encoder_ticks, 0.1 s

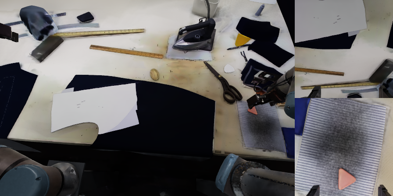R joints 62 -96 139 -132 -90 -38, 365 -428 69, 0 0 -100, -18 98 0, 88. L joints 71 -126 112 -102 -81 -15, 375 442 428, 47 0 -88, 1 100 0, 88. Camera 69 -6 745, 41 8 -91, 8 -100 -6
2758,953,3627,544,1023,1619,88,2861,613,3323,883,1122,1875,88

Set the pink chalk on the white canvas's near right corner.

2757,976,3639,509,1023,1624,60,2861,613,3323,883,1122,1875,88
